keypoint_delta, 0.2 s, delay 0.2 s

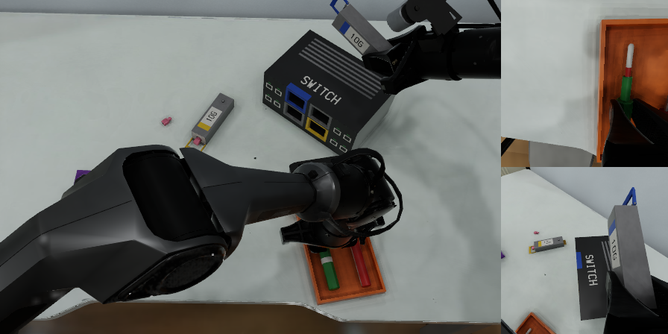R 184 500 452, -57 61 55, 70 1 71, 24. L 118 682 244, -3 100 9, 98 1 19, 17. Camera 707, 1 88 48, 100 -1 0

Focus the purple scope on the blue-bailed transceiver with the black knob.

R500500500517500517483500483 L500491503516499504490499499
